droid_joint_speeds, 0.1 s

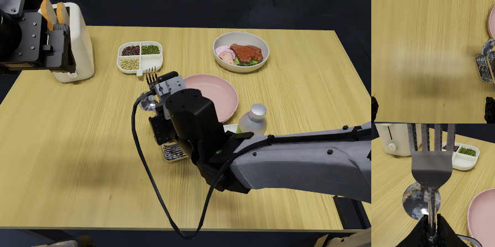R joints 49 91 38 32 15 7, 327 90 150, 80 49 -35, 52 -86 -1, 10. L joints 13 77 98 -85 6 10, 272 261 311, 44 0 -90, 4 -100 1, 94. Camera -23 28 572, 58 1 -81, 1 -100 0

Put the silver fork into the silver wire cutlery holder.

[-0.01, 0.14, -0.09, 0.19, -0.03, 0.01, 1.00, 0.00, 0.00, 0.00, 0.00, 0.00, 0.00, 0.00]
